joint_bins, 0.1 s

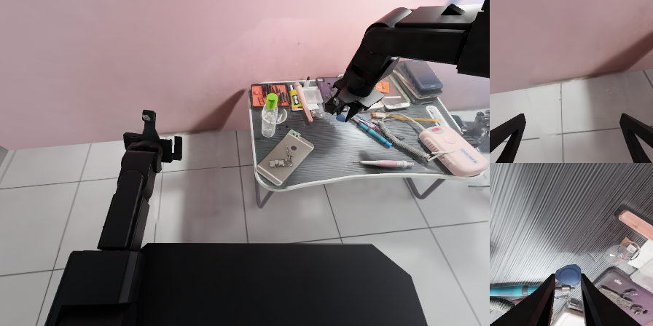R joints -80 28 106 -61 6 68 -8, 632 -242 48, -1 0 -100, 80 60 0, 27. L joints 5 -10 0 85 0 1 -35, 602 285 -20, 82 12 -56, 3 -98 -17, 99. Torso joints 340. Base. Camera 218 25 503, 50 1 -87, 0 -100 -1

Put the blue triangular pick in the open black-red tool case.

128 128 128 128 128 128 128 52 128 128 128 128 128 128 128 253 128 128 128 128
